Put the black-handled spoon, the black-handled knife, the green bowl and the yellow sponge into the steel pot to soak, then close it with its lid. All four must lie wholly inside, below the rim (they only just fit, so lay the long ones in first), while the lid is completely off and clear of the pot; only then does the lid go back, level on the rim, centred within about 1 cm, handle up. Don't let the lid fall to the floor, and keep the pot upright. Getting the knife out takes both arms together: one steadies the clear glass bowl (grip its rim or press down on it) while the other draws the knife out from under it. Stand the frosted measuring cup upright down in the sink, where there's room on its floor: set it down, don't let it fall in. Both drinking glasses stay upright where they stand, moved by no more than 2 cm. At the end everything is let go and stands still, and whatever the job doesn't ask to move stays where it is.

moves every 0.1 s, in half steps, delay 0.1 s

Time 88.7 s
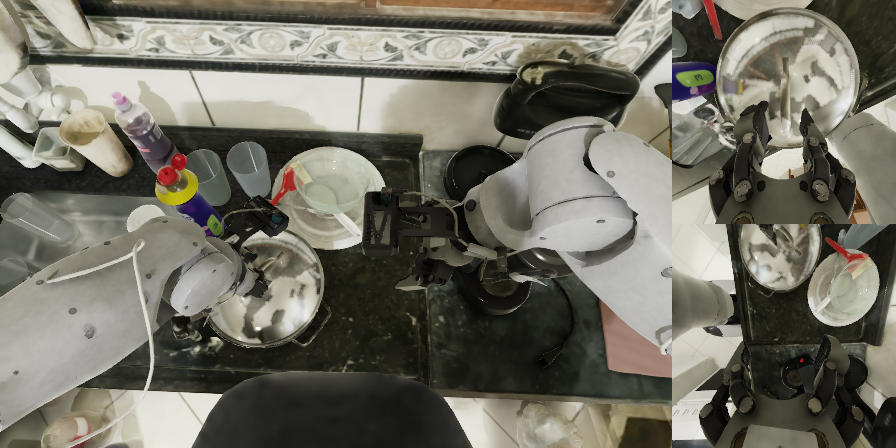C567 R524627298451587504507499600094e599574230 L466663301514597521580501440039e422556231

hold
L494464491
L487430484
L473414486
L459420487
L445428487
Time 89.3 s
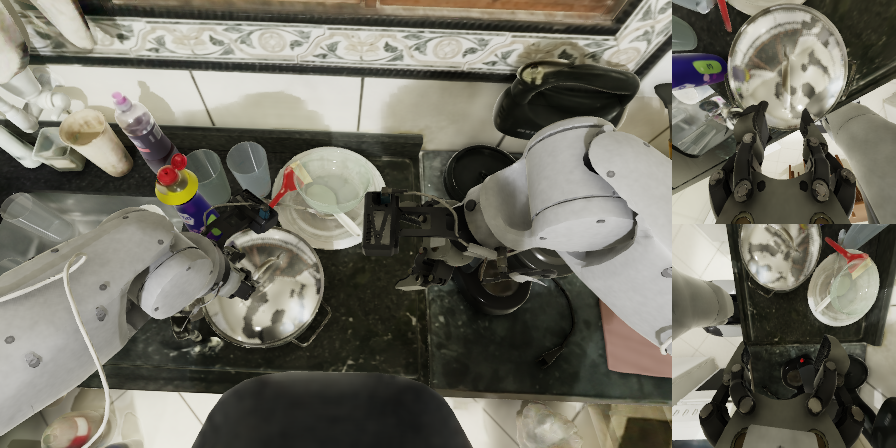C567 R524627298451587504507499600094e599574230 L461649296514597520579501439039e418555222

L439432486
L462460494
L488486502
hold
hold
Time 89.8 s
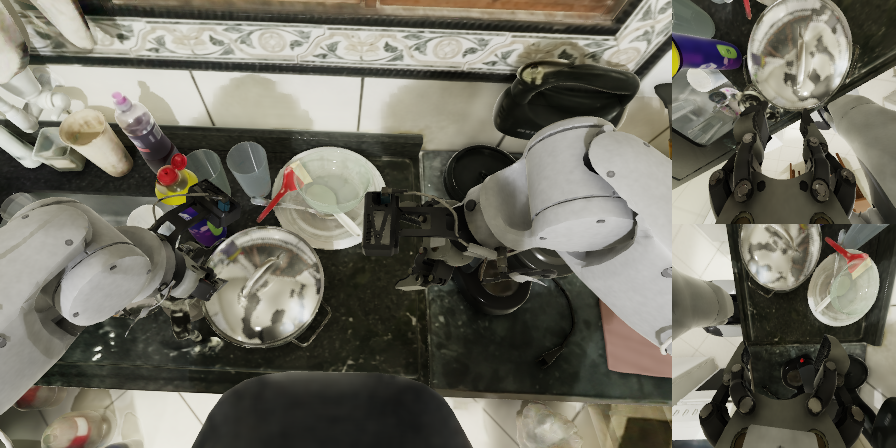C567 R524627298451587504507499600094e599574230 L453640295514597521580501440039e412556213

hold
hold
hold
hold
hold
